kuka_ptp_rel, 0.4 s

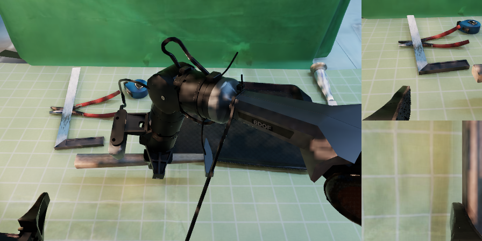R joints 49 123 -103 5 61 -46, 306 77 72, 7 20 -98, 100 5 8, 23. L joints -1 0 2 -5 17 6, 181 292 144, 97 -4 -25, -5 -100 -4, 100. Camera 13 24 528, 66 0 -75, 2 -100 2

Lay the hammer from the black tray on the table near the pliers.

R: PTP_REL {A1 5.65, A2 6.63, A3 -7.15, A4 -1.87, A5 0.62, A6 8.07}
R: GRIP(0.0)
